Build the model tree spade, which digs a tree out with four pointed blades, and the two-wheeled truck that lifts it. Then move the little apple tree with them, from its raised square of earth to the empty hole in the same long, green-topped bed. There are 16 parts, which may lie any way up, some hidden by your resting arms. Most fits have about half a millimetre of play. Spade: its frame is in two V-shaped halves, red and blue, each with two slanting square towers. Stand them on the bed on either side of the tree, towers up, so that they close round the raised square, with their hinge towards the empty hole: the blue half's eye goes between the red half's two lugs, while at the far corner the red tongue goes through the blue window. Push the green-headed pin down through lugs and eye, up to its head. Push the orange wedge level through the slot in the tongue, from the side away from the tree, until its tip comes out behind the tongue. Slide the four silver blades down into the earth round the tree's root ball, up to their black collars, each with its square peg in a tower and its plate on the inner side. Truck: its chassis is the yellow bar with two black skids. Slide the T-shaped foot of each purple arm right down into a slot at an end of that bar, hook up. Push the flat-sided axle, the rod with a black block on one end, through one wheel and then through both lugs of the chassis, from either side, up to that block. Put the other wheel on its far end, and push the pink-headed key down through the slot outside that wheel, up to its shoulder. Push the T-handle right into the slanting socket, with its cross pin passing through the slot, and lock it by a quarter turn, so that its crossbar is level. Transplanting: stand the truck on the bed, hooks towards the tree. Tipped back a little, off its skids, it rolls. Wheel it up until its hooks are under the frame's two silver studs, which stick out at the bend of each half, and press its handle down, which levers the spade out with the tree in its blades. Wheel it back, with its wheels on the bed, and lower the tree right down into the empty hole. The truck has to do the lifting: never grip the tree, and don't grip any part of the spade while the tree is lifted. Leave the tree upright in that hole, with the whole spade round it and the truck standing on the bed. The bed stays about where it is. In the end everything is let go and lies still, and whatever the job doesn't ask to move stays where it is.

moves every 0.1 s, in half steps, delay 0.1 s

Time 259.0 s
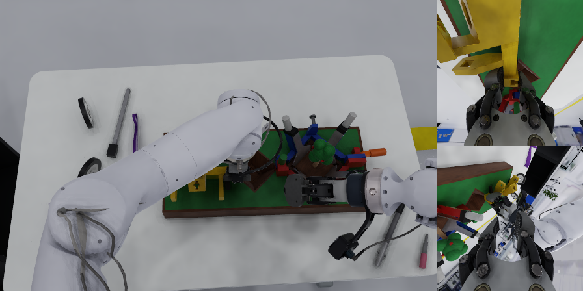C567 R532702312417554516444422471030e633618264 L508737333500600500497500600027e454647282

hold
L496498504
L498496504
L500498504
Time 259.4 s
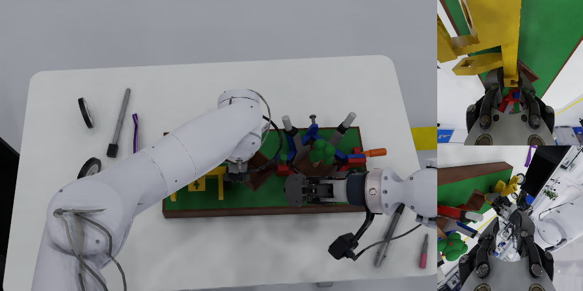C567 R532702312417554516444422471030e633618264 L508737333500600500497500600027e454649282

hold
hold
hold
hold
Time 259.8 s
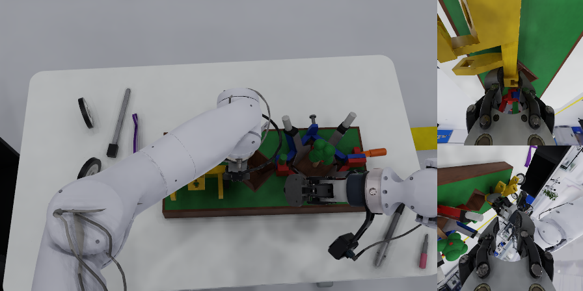C567 R532702312417554516444422471030e633618264 L508737333500600500497500600027e454649282

L500502498
L500504498500500502490
L500506500
L500508500e500528494
L498510500e496530494
L502510496
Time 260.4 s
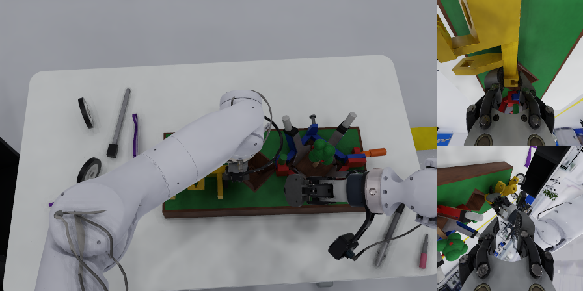C567 R532702312417554516444422471030e633618264 L508738333498600501498499600027e454651281

L500508500
L498510500
L500500500
hold
